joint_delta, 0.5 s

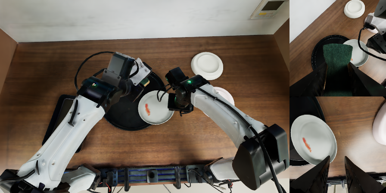R joints 25 96 69 -62 3 35, 280 -124 102, 5 -3 -100, -18 -98 2, 37. L joints -29 85 80 -49 4 17, 337 51 237, 46 -34 -82, -70 -71 -9, 46. Camera 69 27 791, 37 -1 -93, -4 -100 0

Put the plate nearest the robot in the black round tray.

R504507498499504503499 L500500500500500500497
